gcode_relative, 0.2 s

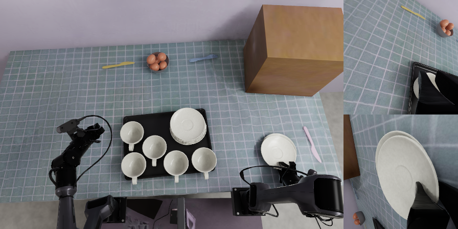R 118 -463 24, 71 -3 -71, -71 3 -71, 26. L 289 309 195, 73 -13 -67, 21 -89 40, 19. Camera -7 5 1033, 37 0 -93, -5 -100 -2

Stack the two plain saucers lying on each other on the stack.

T1 G91 G1 X0.0 Y0.0 Z0.0 A0.1 B0.1 C0.1 S26.2
T2 G91 G1 X0.0 Y0.0 Z0.0 A0.0 B0.0 C0.0 S20.0
